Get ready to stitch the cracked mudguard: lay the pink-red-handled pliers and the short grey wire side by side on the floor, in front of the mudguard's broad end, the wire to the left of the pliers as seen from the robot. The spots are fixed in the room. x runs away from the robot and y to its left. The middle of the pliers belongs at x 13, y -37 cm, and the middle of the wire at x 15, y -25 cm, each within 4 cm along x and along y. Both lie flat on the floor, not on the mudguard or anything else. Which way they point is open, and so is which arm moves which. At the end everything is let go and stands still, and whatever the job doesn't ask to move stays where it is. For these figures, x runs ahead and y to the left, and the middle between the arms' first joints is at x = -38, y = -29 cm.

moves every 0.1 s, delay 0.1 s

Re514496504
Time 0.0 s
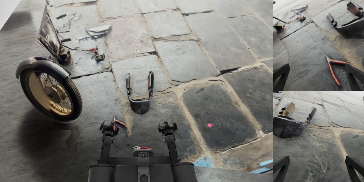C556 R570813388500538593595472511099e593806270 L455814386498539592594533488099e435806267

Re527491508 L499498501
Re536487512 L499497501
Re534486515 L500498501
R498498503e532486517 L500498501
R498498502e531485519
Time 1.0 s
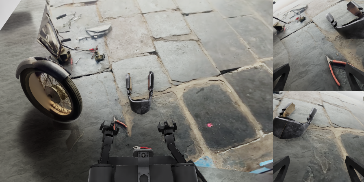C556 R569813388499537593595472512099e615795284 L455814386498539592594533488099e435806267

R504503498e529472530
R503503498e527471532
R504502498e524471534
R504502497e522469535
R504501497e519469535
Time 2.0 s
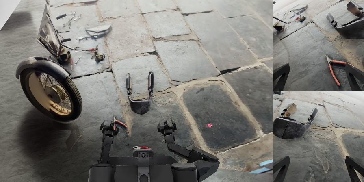C556 R568813388499537593596473512099e629775309 L455814386498539592594533488099e435806267

R508502498e502467538
R508502498e500468536
R508501498500502497500
R508502498
R508502498
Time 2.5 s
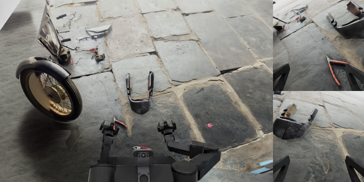C556 R569814388499538593595472512099e629766321 L455814386498539592594533488099e435806267

R507501500
R504500500
R502501499
R501501499
hold
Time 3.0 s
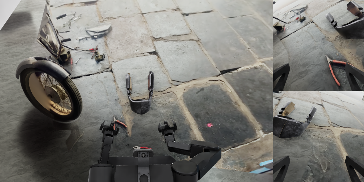C556 R570814388501538593595472511099e629764322 L455814386498539592594533488099e434806267

hold
Le486495505
Le473490509
L501501500500502502500e464485513
L498498503e465484517
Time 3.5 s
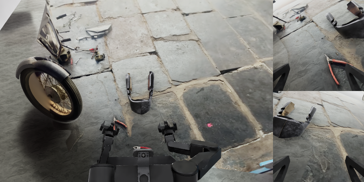C556 R570814388501538593595472511099e629764323 L455815385497539592594533489099e429804268

L501500502e466483520
L500503499e464480520
L497504498e462477522
L498503498e464475525
L497503498e466474527
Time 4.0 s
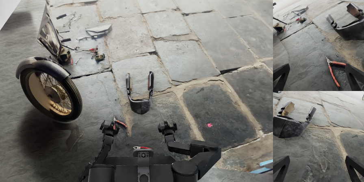C556 R570814388501538593595472511099e629764323 L455813386498538593594533488099e416797276

L497503498e468473528
L496503498e470472530
L495502498e472470532
L495503497e475469533
L496503497e478469534
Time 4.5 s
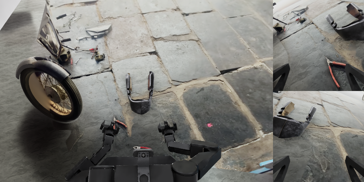C556 R570814388501538593595472511099e629764323 L456814386498538593594533488099e405787289

L496502497e481469535
L495501497e483468536
L495501498e486467537
L494501498e489467537
L494502497e492467537
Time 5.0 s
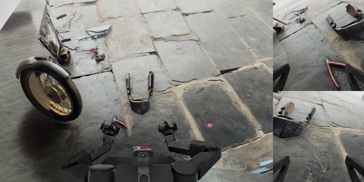C556 R570814388501538593595472511099e629764323 L457814387499538593594532488099e399776302

L492502497e495467538
L492502498e497472531
L492501499
L492503498
L493503498
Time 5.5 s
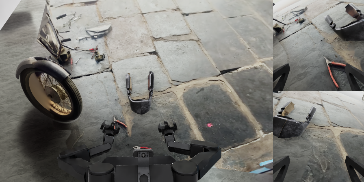C556 R570814388501538593595472511099e629764323 L456814386498538592594533488099e398769312

L495501500
L496499501
hold
hold
hold
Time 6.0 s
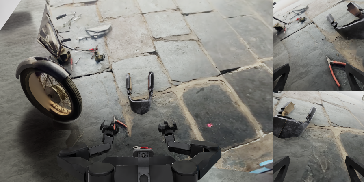C556 R570814388501538593595472511099e629764323 L455814386498538592593534488099e397767313

hold
hold
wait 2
L506510496494501500500
L511520492489502501500
L518527490486502501500
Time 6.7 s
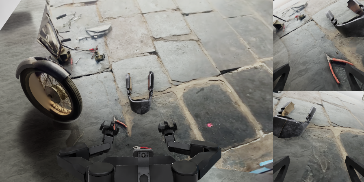C556 R570814388501538593595472511099e629764323 L455818384497545589593534486099e398767315

L522531489485502500500
L523525493489503500500
L522527493488502500500
L519531493486501501500
L518527495489502501500
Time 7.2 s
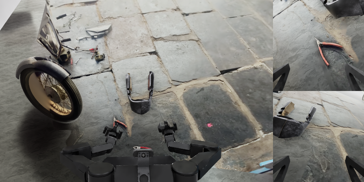C556 R570814388501538593595472511099e629764323 L461829378499565576593529476099e401768318

L521528494488502501495
L519532492486501502495
L519527495489502501500
L520527494488502501500
L517531493486501502500
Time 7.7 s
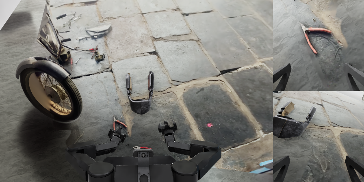C556 R570814388501538593595472511099e629764323 L470844372501582557591522466094e408772323

L518527497489501501500
L520527495488501501500
L518531493486501502500
L517526496489502501500
L518527495489501501500
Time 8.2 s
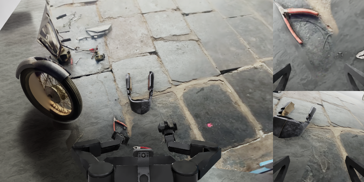C556 R570814388501538593595472511099e629764323 L478857367502593536590514459094e416776327

L517531493486501502500
L517528495488501502500
L516524497491501502500
L513522497491500502500
L512521497492500502500
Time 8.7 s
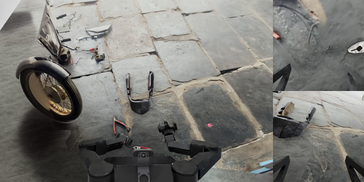C556 R570814388501538593595472511099e629764323 L483869363501599515589506455094e424779330

L513517498493501501500
L510513498494500501500
L508511500496500501500
L509510500497500501500
L509509499497500501500
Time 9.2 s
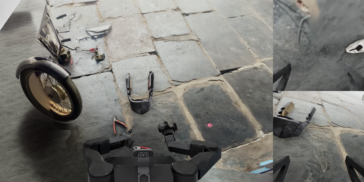C556 R570814388501538593595472511099e629764323 L486874361500600506589502454094e430781332

L510509498496501500500
L510509498496501500500
L509509499497500501500
L508506500
L508504500
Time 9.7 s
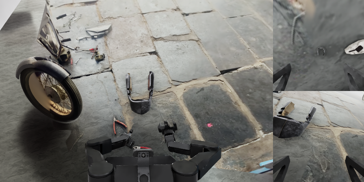C556 R570814388501538593595472511099e629764323 L487877360500600501588500453094e433782332

L506503500
L506503500
L507503500
L507502500
L506501499
L503501499
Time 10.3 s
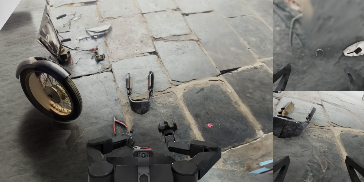C556 R570814388501538593595472511099e629764323 L488877361500600501588500453094e434782333

hold
hold
hold
hold
hold
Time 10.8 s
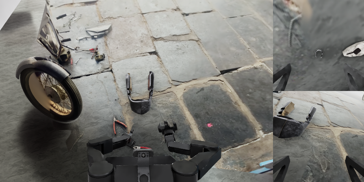C556 R570814388501538593595472511099e629764323 L489877361500600500588500453094e435782333

hold
hold
L501509500500502500460
L501517500500503500460
L499518500500502501460
L496516498500501501476
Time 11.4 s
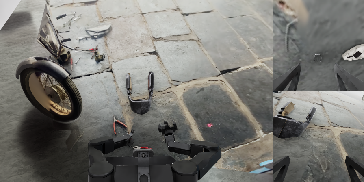C556 R570814388501538593595472511099e629764323 L490881362501600501587499450044e437783333

L495515497500500501492
L496513496
L498509497
L499508497
L499508497
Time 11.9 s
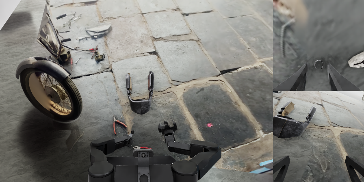C556 R570814388501538593595472511099e629764323 L489885362501600501586500450036e440785333

L498507496
L499506496
L499505496
L499505496
L500505496
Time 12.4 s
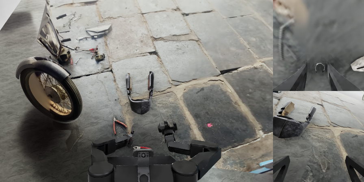C556 R570814388501538593595472511099e629764323 L489887362500600501587500450036e441785333

L500506496
L500504496
L499503496
L499502496
L499503496
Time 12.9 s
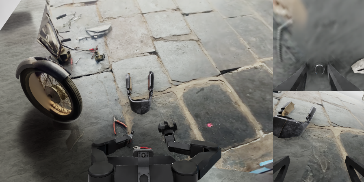C556 R570814388501538593595472511099e629764323 L489888362500600501587500450036e442786333

L499503496
L499502496
L499502496
L499503496
L499502496
L499502496
L499502496
L499502496
L499503496
L499502496
L499501496
L499501496499501501495
L500501496499501500495
L500501496499501500495
L499501497499500500495
L499501497500500500495
L499501497500500500495
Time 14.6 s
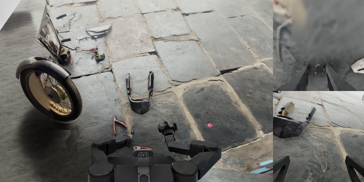C556 R570814388501538593595472511099e629764323 L489888362500600501587500450028e442786333

L500501496499501500495
L499501497499501500495
L499501497500501500495
L500501497500500500495
L500501497499501500495
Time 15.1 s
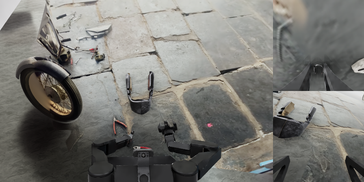C556 R570814388501538593595472511099e629764323 L489888362500600501587500450020e442786333

L500501497499501500495
L500501497500500500495
L500501496500501500495
L501501496499501500495
L500501496499501500495
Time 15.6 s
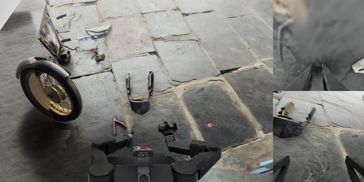C556 R570814388501538593595472511099e629764323 L489888362500600501587501450017e442786333

L501501497500501500508
L501501497
L500501496
L500501496
L500501496
L500501496
L500501496
L500501496
L500501496
L500501497
L500501497
L500501496
L501501496
L500489497
L500477497
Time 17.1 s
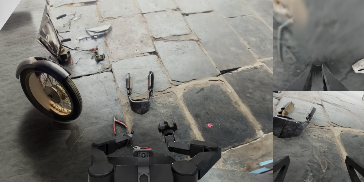C556 R570814388501538593595472511099e629764323 L489888361499600500587501450017e441785332

L508469512505500496500
L503469530511498494500
L502478543514497494500
L505483552517496493500
L502488542512496496500
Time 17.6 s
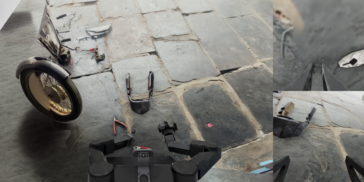C556 R570814388501538593595472511099e629764323 L494880367509599514587499451017e438785332

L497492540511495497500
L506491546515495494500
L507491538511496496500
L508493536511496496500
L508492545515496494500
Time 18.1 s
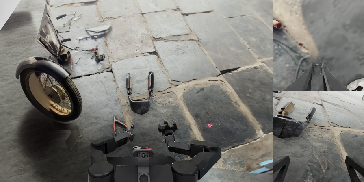C556 R570814388501538593595472511099e629764323 L496879381515594532590500457017e441785333

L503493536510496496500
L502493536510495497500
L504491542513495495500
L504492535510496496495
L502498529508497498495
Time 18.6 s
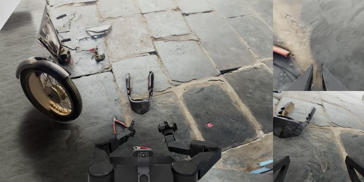C556 R570814388501538593595472511099e629764323 L500879395521585549592499462012e448786334

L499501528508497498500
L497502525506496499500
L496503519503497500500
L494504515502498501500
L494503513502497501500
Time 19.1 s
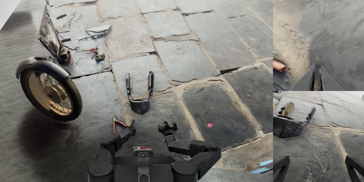C556 R570814388501538593595472511099e629764323 L501884399523581554593499463009e456787334

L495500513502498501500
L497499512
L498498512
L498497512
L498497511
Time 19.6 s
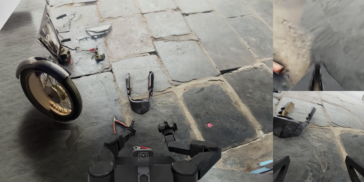C556 R570814388501538593595472511099e629764323 L500887400521581555593501464009e461787334

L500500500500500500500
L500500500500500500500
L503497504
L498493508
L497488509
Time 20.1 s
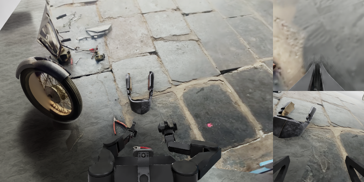C556 R570814388501538593595472511099e629764323 L504887396525581554592497462009e460788333

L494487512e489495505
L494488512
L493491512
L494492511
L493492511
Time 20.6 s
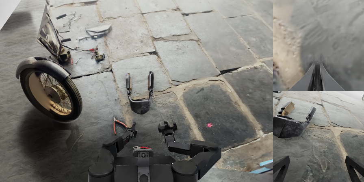C556 R570814388501538593595472511099e629764323 L504886396525581553592497461009e458788334

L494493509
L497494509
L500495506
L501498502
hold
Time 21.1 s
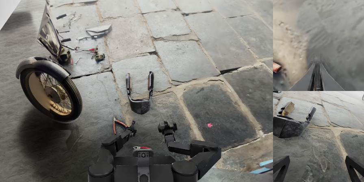C556 R570814388501538593595472511099e629764323 L502885398524580554592498462009e457787334

hold
hold
L498493493498501501522
L495485486496501502522
L496485482493503502524
L498492482491504504512
